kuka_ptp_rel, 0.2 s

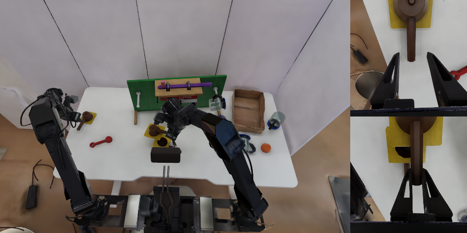R joints 44 128 -101 43 8 -24, 319 8 137, 17 34 -93, 94 -35 4, 16. L joints 27 135 -103 45 -10 37, 417 509 81, 25 -5 -97, -21 -98 0, 41. Camera -170 -31 992, 57 2 -82, 3 -100 0

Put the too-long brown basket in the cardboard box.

R: PTP_REL {A1 -4.34, A2 -7.30, A3 6.23, A4 2.11, A5 -2.40, A6 1.03}
R: GRIP(0.0)
L: GRIP(41.9)
